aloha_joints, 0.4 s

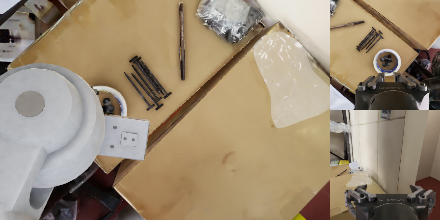R joints -105 57 71 134 42 -33 -22, 420 -342 180, 93 26 -28, 27 -96 1, 102. L joints 119 67 -55 -74 -57 12 65, 562 232 137, 0 0 -100, -99 14 0, 21. Camera 593 151 720, -3 -7 -100, 2 -100 7
[2.081, 1.173, -0.967, -1.296, -0.991, 0.215, 1.140, 0.21, -1.833, 1.000, 1.239, 2.331, 0.735, -0.581, -0.392, 1.00]

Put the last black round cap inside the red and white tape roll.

done
